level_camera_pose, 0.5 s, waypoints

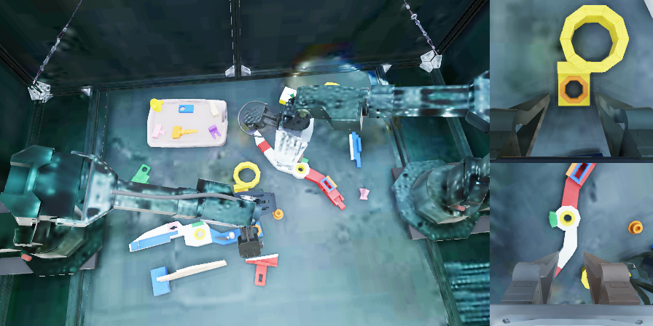R 110 679 300, 2 100 0, -34 0 -94, 31. L -13 780 209, -5 94 34, 99 0 15, 55. Camera 795, -1 93 37, 100 1 0
R527670325502600500466500406031 L497695302495594534599500515055

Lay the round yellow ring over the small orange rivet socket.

R527669325502600500465500406032 L497695302495594534599500515023
